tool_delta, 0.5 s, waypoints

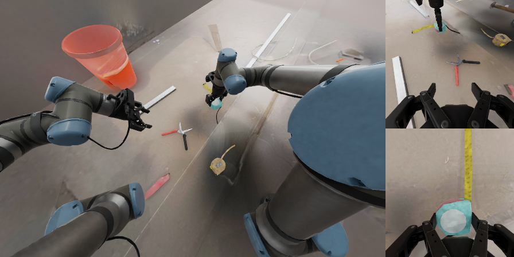R 143 599 470, 0 100 0, 90 0 44, 78. L -220 490 284, 55 82 16, 28 0 -96, 87. Camera 620, -1 90 43, 100 1 0

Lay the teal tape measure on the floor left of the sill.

R500500517500500500460 L500500500500500500501
